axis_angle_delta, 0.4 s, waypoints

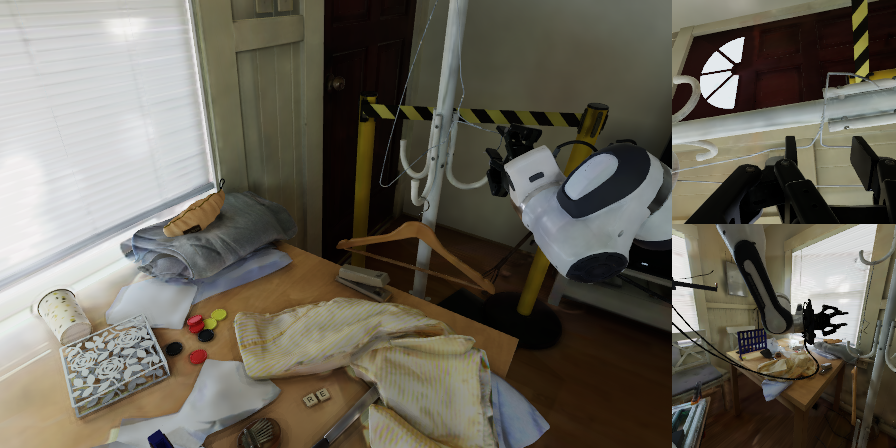R 652 27 381, 86 -50 13, 21 9 -97, 45. Camera 202 707 651, 70 -48 -52, -56 -83 2

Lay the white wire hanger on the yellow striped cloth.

position: 6.7 -3.3 -0.1; rotation: 0.48 0.86 0.17 1.9; gripper: 3.5
